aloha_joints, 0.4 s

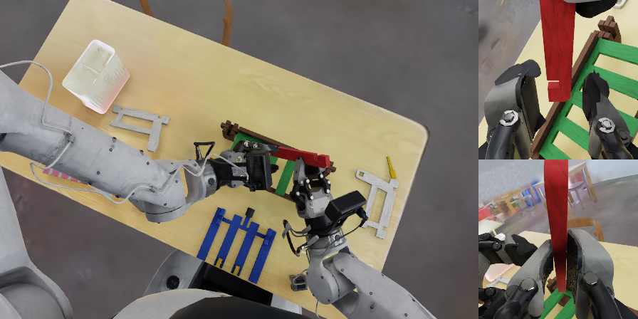R joints -38 -41 -7 -111 -15 17 -48, 401 -15 257, 75 61 24, 65 -66 -37, 10. L joints -17 -47 54 -125 29 42 9, 393 47 217, 65 -66 -37, -75 -48 -46, 32. Camera 204 42 920, 22 9 -97, 39 -92 0
[-0.303, -0.822, 0.937, -2.189, 0.498, 0.726, 0.164, 0.27, -0.667, -0.721, -0.119, -1.944, -0.257, 0.295, -0.831, 0.08]

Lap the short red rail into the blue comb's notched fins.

[-0.333, -0.752, 0.968, -2.244, 0.556, 0.719, 0.144, 0.28, -0.667, -0.721, -0.119, -1.944, -0.257, 0.295, -0.831, 0.00]
